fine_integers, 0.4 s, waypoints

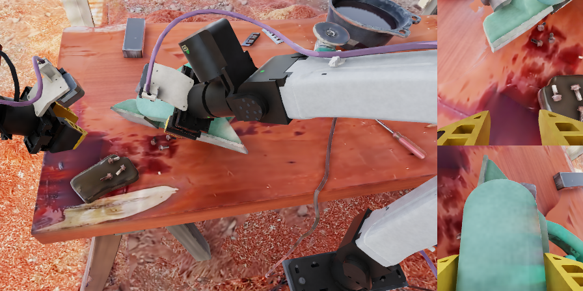R 315 -48 135, 60 42 -68, 80 -35 49, 63. L 320 139 92, 31 -65 -69, -90 -43 0, 36. Camera -85 -13 557, 57 -18 -80, -19 -98 9
31488,-4805,13454,22230,17645,12385,6265,31990,13864,9179,21613,-13673,9267,3648

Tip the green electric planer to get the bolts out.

32933,-7387,13475,24140,17200,11894,2231,31989,13862,9178,21612,-13674,9266,3563
